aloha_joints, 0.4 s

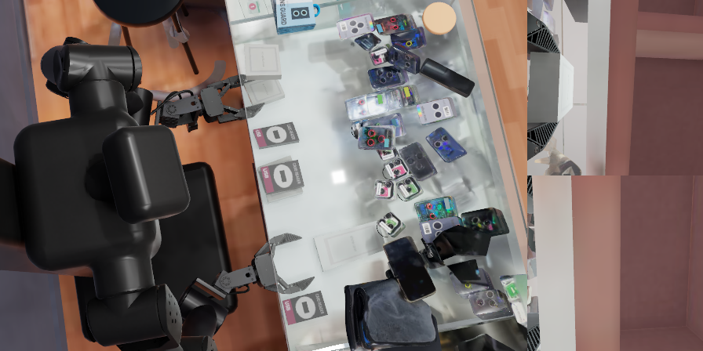R joints -11 -26 80 -52 143 54 43, 378 -159 24, 97 12 -20, -12 99 1, 103. L joints 24 24 -25 -70 -159 45 -24, 316 301 46, 97 14 -20, -14 99 0, 68. Camera 236 -223 1768, 3 17 -99, 98 -18 0
[0.417, 0.419, -0.433, -1.222, -2.774, 0.789, -0.426, 0.66, -0.187, -0.459, 1.404, -0.908, 2.487, 0.940, 0.744, 1.00]

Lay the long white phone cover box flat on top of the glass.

[0.417, 0.419, -0.433, -1.222, -2.774, 0.789, -0.426, 0.52, -0.227, -0.409, 1.385, -0.834, 2.427, 0.925, 0.666, 1.00]
